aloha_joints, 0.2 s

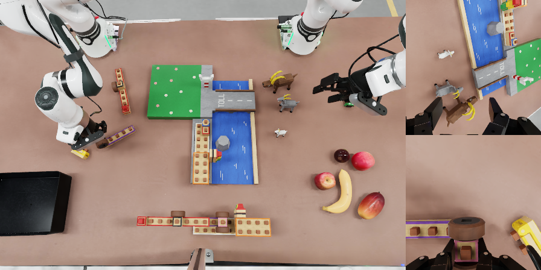R joints 6 15 4 -133 0 150 -20, 522 -427 70, 3 2 -100, 52 -86 0, 32. L joints -58 -12 54 -119 -17 102 16, 467 418 332, -19 -44 -88, -21 -86 47, 68. Camera 855 34 1047, -33 -1 -94, 0 100 -2
[-1.008, -0.214, 0.937, -2.081, -0.301, 1.777, 0.272, 0.76, 0.105, 0.264, 0.070, -2.314, 0.005, 2.615, -0.356, 0.35]

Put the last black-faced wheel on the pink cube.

[-1.008, -0.214, 0.937, -2.081, -0.301, 1.777, 0.272, 0.75, 0.107, 0.306, 0.070, -2.289, 0.006, 2.628, -0.351, 0.00]
